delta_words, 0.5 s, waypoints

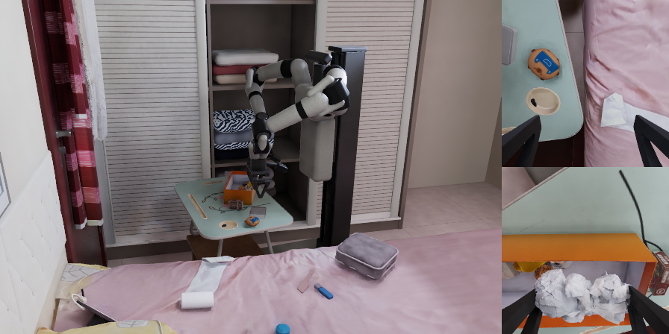R 15 732 1907, -12 99 -3, -12 -4 -99, 67. L 27 668 1565, -1 100 0, 21 0 -98, 79. Camera 851, 0 34 94, 100 0 0

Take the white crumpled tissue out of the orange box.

R right 38 down 16 away 2 tipaway 0 close 4 L right 0 cw 1 open 1
